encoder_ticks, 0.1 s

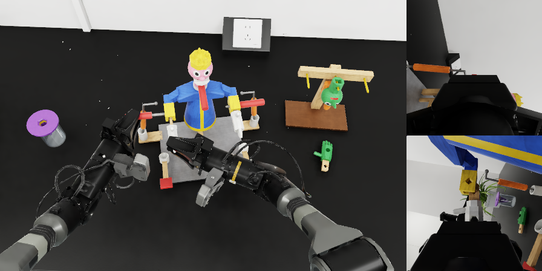R joints 20 135 -88 -57 -64 -59, 485 43 158, 39 91 14, 19 7 -98, 26. L joints -12 119 -66 19 -47 77, 543 128 177, 90 -44 -1, 1 0 100, 13. Camera 135 -4 824, 49 -2 -87, -3 -100 1
2275,3584,1051,1403,1322,1380,26,1911,3407,1296,2259,1509,2926,13

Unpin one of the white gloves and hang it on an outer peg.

2286,3538,1166,1448,1305,1332,0,1906,3409,1292,2257,1509,2928,0
